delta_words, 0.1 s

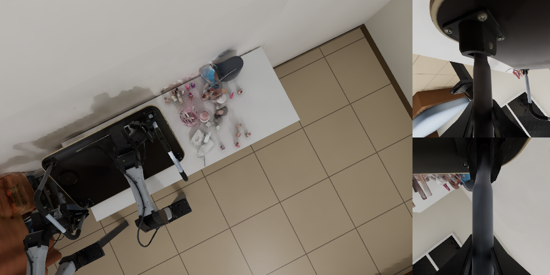R -206 1160 179, 58 40 71, -43 -59 68, 16. L -557 1325 -238, 69 65 32, 11 -53 84, 16. Camera 1466, 1 100 9, 100 -1 0

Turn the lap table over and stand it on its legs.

R right 9 up 44 near 4 tipaway 10 cw 1 tipleft 4 close 16 L left 9 up 17 away 34 tipaway 13 cw 1 tipleft 5 close 16
